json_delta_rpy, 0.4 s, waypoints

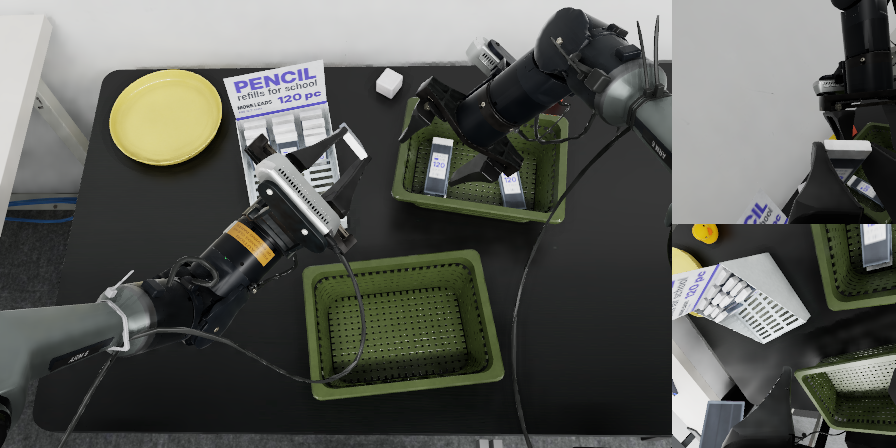R 382 -102 205, 5 52 -85, -49 -73 -47, 74. L 331 1 300, 73 -68 -2, -58 -61 -53, 31. Camera -3 0 847, 42 2 -91, -2 -100 -4

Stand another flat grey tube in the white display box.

{"right": {"position": {"x": 59.7, "y": -28.1, "z": -95.9}, "rotation": {"roll": -34.0, "pitch": -5.4, "yaw": 13.1}, "grip": 0.76}, "left": {"position": {"x": 41.9, "y": 36.4, "z": -42.5}, "rotation": {"roll": -1.3, "pitch": 12.5, "yaw": 30.9}, "grip": 0.20}}
